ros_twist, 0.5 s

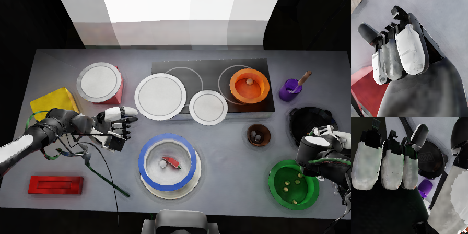R 284 -405 107, -10 14 -99, -56 81 17, 37, tips 43 103 67, 46 40 74, 26 75 5, 39 74 -10, 51 73 -28. L 457 160 75, 64 -75 -16, -11 11 -99, 25, tips 19 -97 76, 19 -46 77, 18 -73 13, 35 -73 3, 51 -72 -7. Camera 150 -8 870, 36 4 -93, 2 -100 -4

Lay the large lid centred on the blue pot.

right_twist: {linear: {x: -0.022, y: 0.030, z: 0.013}, angular: {x: 0.04, y: 0.02, z: -0.07}}
right_gripper: {position: 0.043}
right_thumb: {thumb_x: 0.000, thumb_y: 0.000, thumb_z: 0.000}
right_index: {index_x: 0.000, index_y: 0.000, index_z: 0.000}
right_middle: {middle_x: 0.000, middle_y: 0.000, middle_z: 0.000}
right_ring: {ring_x: 0.000, ring_y: 0.000, ring_z: 0.000}
right_little: {little_x: 0.000, little_y: 0.000, little_z: 0.000}
left_twist: {linear: {x: 0.000, y: 0.000, z: 0.001}, angular: {x: 0.00, y: 0.00, z: 0.00}}
left_gripper: {position: 0.028}
left_thumb: {thumb_x: 0.000, thumb_y: 0.000, thumb_z: 0.000}
left_index: {index_x: 0.000, index_y: 0.000, index_z: 0.000}
left_middle: {middle_x: 0.000, middle_y: 0.000, middle_z: 0.000}
left_ring: {ring_x: 0.000, ring_y: 0.000, ring_z: 0.000}
left_little: {little_x: 0.000, little_y: 0.000, little_z: 0.000}
